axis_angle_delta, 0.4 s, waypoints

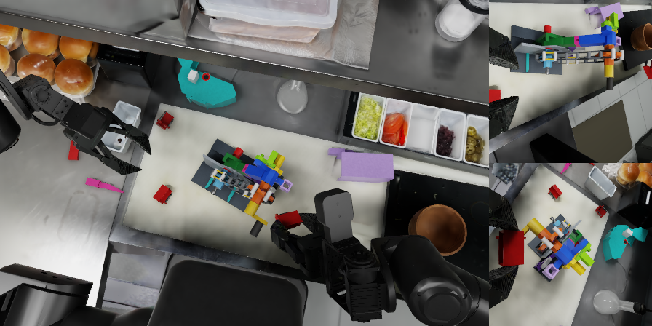R 249 -79 312, 37 40 -84, 48 -85 -20, 44. L 307 252 282, -15 -62 -77, -96 28 -5, 36. Camera 153 -9 1110, 23 6 -97, 23 -97 0

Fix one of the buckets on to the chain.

right position: -0.1 6.9 -0.9; rotation: -0.04 -0.25 0.97 26.5; gripper: 3.0
left rotation: 0.49 0.65 -0.58 0.1; gripper: 3.6
